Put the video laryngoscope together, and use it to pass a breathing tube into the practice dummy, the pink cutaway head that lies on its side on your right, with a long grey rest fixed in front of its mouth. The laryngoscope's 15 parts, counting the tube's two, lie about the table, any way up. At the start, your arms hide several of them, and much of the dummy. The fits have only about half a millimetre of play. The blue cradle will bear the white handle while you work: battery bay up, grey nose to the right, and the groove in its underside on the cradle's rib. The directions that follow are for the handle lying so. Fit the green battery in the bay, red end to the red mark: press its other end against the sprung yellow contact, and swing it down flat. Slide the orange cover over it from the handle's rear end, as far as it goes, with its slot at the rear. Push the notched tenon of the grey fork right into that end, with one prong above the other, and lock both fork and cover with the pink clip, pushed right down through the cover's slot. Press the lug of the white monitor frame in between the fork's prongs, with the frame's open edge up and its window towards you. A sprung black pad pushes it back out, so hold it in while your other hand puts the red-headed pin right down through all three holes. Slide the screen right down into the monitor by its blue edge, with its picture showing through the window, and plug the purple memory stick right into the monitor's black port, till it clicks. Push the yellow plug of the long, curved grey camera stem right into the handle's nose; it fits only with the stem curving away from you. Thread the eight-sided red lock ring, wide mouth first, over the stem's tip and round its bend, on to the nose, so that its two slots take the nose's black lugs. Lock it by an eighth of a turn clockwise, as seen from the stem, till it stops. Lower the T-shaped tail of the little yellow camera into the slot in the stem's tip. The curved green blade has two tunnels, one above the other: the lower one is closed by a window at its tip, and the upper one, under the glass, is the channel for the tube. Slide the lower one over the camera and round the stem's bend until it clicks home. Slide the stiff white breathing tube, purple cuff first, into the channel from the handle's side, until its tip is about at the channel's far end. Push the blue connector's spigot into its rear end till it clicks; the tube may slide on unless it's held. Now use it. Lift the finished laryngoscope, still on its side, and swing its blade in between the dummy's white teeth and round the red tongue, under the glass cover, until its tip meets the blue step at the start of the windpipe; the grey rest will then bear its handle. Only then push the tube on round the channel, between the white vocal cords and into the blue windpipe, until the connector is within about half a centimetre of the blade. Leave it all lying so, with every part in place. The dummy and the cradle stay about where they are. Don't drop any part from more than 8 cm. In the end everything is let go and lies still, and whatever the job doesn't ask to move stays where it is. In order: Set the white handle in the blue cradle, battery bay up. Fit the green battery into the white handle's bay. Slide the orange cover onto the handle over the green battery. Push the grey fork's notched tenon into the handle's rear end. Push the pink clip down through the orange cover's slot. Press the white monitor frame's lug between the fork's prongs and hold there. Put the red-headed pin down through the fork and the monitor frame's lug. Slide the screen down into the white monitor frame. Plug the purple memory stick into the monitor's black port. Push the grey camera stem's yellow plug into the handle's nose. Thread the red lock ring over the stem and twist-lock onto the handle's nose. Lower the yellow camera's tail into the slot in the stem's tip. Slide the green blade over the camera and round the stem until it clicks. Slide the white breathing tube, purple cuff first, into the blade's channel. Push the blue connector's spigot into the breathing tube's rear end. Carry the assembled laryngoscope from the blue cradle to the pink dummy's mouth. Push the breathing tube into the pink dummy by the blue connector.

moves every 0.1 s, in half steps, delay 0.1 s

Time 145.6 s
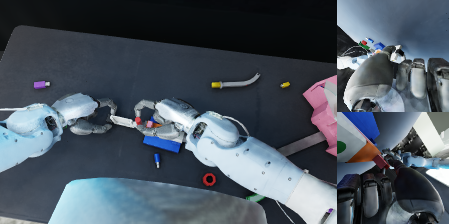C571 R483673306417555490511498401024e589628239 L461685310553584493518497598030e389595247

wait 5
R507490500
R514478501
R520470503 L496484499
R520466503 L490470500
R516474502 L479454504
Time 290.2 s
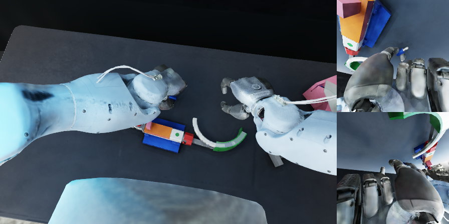C571 R543677325474594520482516403024e598578252 L508686327500600503538497592012e440584275

L501506498502512501490
hold
hold
hold
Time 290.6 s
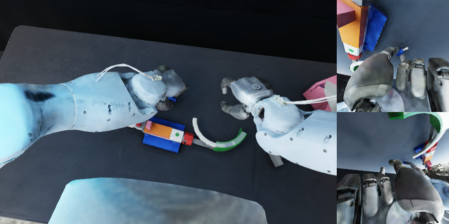C571 R543677325474594520482516403024e598578252 L508687327500600503545497589012e441585275

hold
L500508500
L500514500501498498490
L498518499
L497518500
L500510500
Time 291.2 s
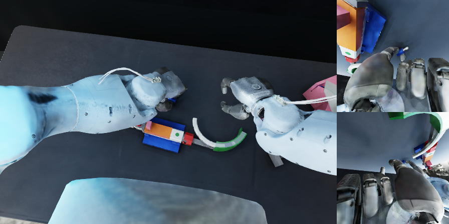C571 R543677325474594520482516403024e598578252 L508689327500600504544496590012e441587274

hold
hold
hold
L500500500500500500514
L500500500500500500506
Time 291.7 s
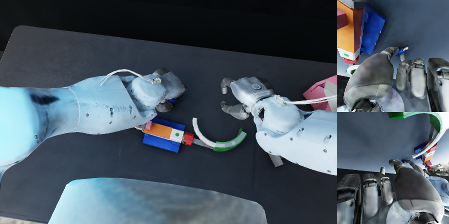C571 R543677325474594520482516403024e598578252 L508690327500600504544496590012e441588274

hold
hold
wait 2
L500500500500500500511
L500498500500500500511
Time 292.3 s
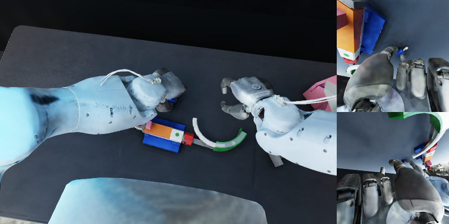C571 R543677325474594520482516403024e598578252 L508690327500600504544496590018e441588274

L500498500500500500506
hold
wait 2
L500486500
L501472498
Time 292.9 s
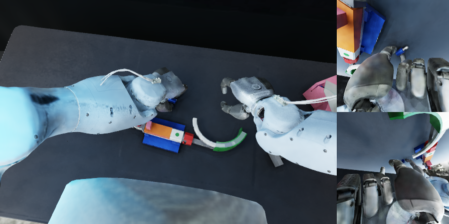C571 R543677325474594520482516403024e598578252 L508690327500600504544496590024e441587274

L499458502
L499454502
L499466504496500499509
L498480503493500500509
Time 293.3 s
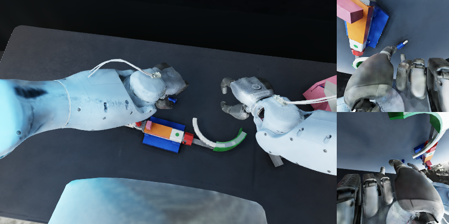C571 R543677325474594520482516403024e598578252 L508683326500600504544497590024e439581275

L498492503494500501505
L500496503
hold
hold
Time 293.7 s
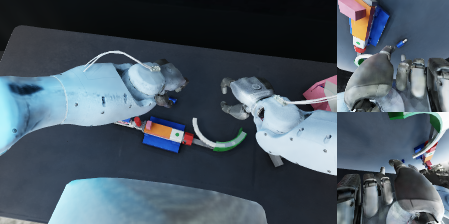C571 R543677325474594520482516403024e598578252 L507680327500600500545500590032e439580275

hold
L500512500
L500522500500498500500
L500534500500496500500
L502540501
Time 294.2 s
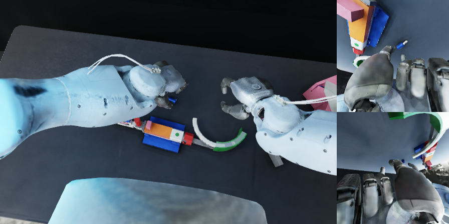C571 R543677325474594520482516403024e598578252 L508683327500600500544500590032e440582275

L500536500
L500526500
L502516501500500500483
L501508498500500500483
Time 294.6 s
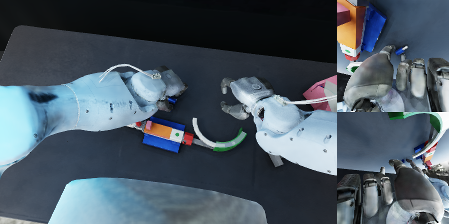C571 R543677325474594520482516403024e598578252 L508689327500600500543500590029e441587274

L500504500500500500477
L499502502503500500485e491508498
L500500500502500501491e491508498
L498500499500498500491
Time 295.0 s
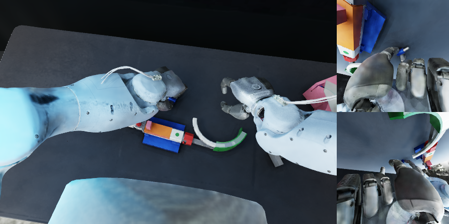C571 R543677325474594520482516403024e598578252 L508690327500600500543499590012e441589274

L499500502500498500491
L499490502
L500480500
L499470502
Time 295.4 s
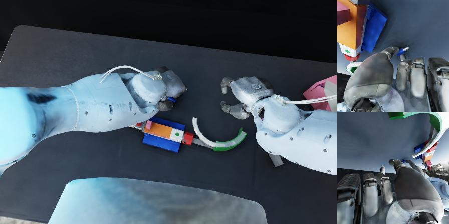C571 R543677325474594520482516403024e598578252 L508689327500600500542500591012e440588274

L499466502
L499472504
L499480502
L499490502
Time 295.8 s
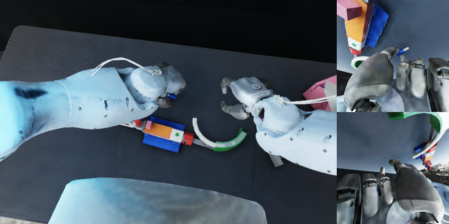C571 R543677325474594520482516403024e598578252 L508683327500600500542500591012e439584275

L499496502
hold
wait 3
R518486489489510504500
R535474476477520508500
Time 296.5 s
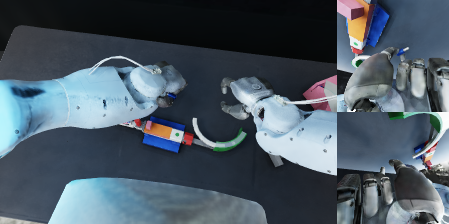C571 R544676324474595519480514403024e599578251 L508682327500600500542500591012e438583275

R541464469463532512500 L504498498494484495491
R540462463454538518500 L508496493487466490491
R519470462451540518500 L510494487479446484491
R498480463452542517500 L514492485474430481491
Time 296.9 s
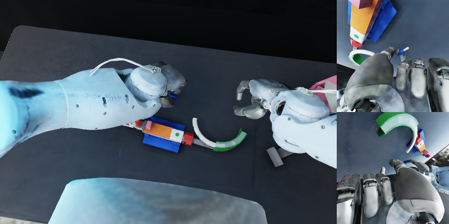C571 R551670317466594498458483411024e605573244 L509681326506600494524504597012e437584274

R478490466452540517500 L515492484472426481491
R468496466451540518500e475476524 L516492482472428481491
R452504467451540518500e461476538 L516492482473428480491e551446506
R442508471454538515500 L516488485474428481491e569428505
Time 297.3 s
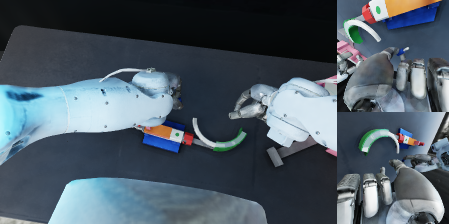C571 R546668309449583479438447441024e603570246 L512680323528594482473526593012e437586274

R426520475459532514500 L517484490476424482491e566440499
R420528480466528512500 L518486486473422482491
R435524486476520509500 L519486484473426482491
R453518489482514507500 L516488485474428481491
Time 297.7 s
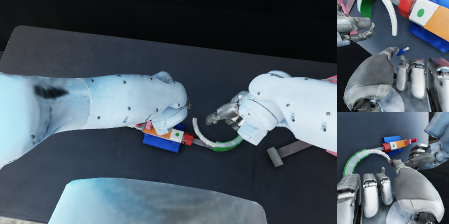C571 R531672304435570470435429474024e593569255 L515677320550585486434548558012e448575274

R478510496490506503500e464486521 L518488486474428481491
R496502499e470476513 L516490485473428482491e504502501
L514490488478436483491
L511494488479444484491
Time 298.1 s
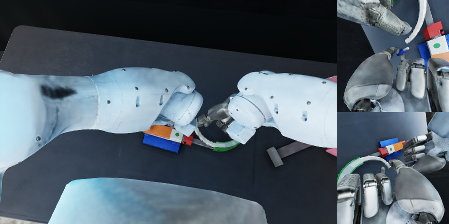C571 R527674303432567469435426481024e586567259 L519674317565576502424565507012e450574274

Re477480508 L506496492484458488491e497506500
Re468474509 L506498495489470492491e506494499
L506496499497486498491
hold
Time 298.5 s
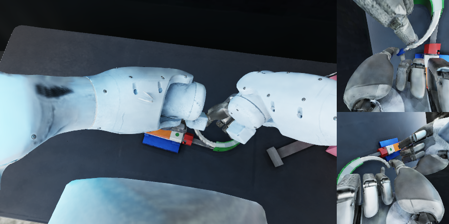C571 R527674303432567469435426481024e582565260 L520674316569571513432570479011e449576274

hold
hold
R494510498
R491518496
R488528493e465502516
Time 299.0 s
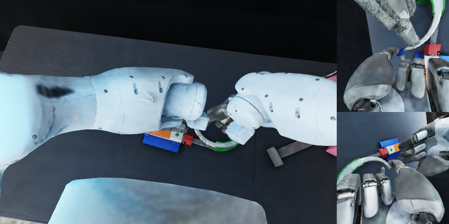C571 R526675303432567469435426481024e581565261 L520674316569571514432570479011e449576274

R485534494e456502519
R486528495
R491522496
R497512498501502498488
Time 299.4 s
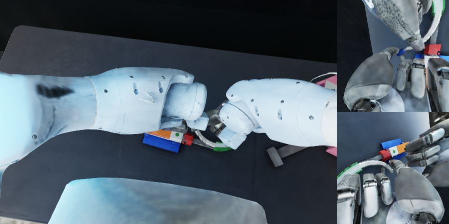C571 R523681301432567469436426481024e575566264 L520674316569571514432570479011e449576274

R500504500500502500488e488494503
R500500503500500500494e488494503
hold
hold
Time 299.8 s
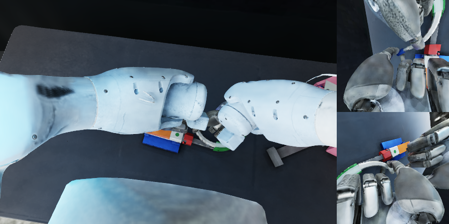C571 R523682301432567469435426482013e574566264 L520674316569571514432570479011e449576274

hold
R500500500500500500487
R500500500500500500487
R501500498500500500491
